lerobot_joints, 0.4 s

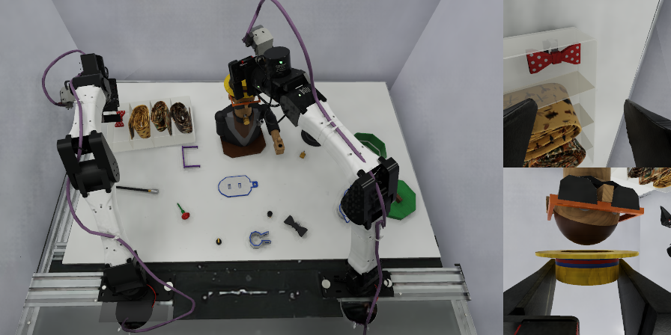R joints 33 112 114 -20 0 0, 490 11 315, 80 52 -31, -54 84 0, 70. L joints 13 134 126 -50 -13 -87, 567 443 110, 44 34 -83, 85 14 51, 85. Camera -170 17 962, 50 -3 -87, -2 -100 3
{"right_j1.pos": 32.6, "right_j2.pos": 111.6, "right_j3.pos": 113.8, "right_j4.pos": -19.7, "right_j5.pos": -0.4, "right_j6.pos": 0.2, "right_grip.pos": 76, "left_j1.pos": 12.9, "left_j2.pos": 134.3, "left_j3.pos": 125.9, "left_j4.pos": -50.1, "left_j5.pos": -13.1, "left_j6.pos": -86.7, "left_grip.pos": 93}

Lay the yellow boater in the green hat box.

{"right_j1.pos": 30.4, "right_j2.pos": 109.7, "right_j3.pos": 115.8, "right_j4.pos": -27.2, "right_j5.pos": -0.8, "right_j6.pos": 0.6, "right_grip.pos": 31, "left_j1.pos": 12.9, "left_j2.pos": 134.3, "left_j3.pos": 125.9, "left_j4.pos": -50.1, "left_j5.pos": -13.1, "left_j6.pos": -86.7, "left_grip.pos": 94}
